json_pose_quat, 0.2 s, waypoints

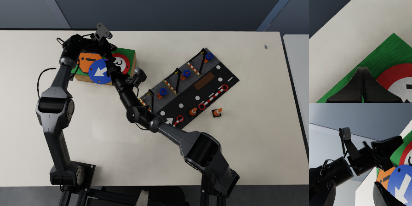R 422 157 239, 85 51 -9, 3 -22 -97, 47. L 569 182 131, 44 -51 -74, -75 -66 1, 0. Camera 43 -14 970, 30 0 -95, 4 -100 1
{"right": {"position": [0.422, 0.157, 0.239], "rotation": [0.550, -0.676, 0.294, -0.393], "gripper": 0.047}, "left": {"position": [0.569, 0.182, 0.131], "rotation": [0.152, 0.849, -0.386, 0.328], "gripper": 0.000}}

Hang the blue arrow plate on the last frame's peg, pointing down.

{"right": {"position": [0.398, 0.171, 0.212], "rotation": [0.564, -0.650, 0.326, -0.390], "gripper": 0.046}}
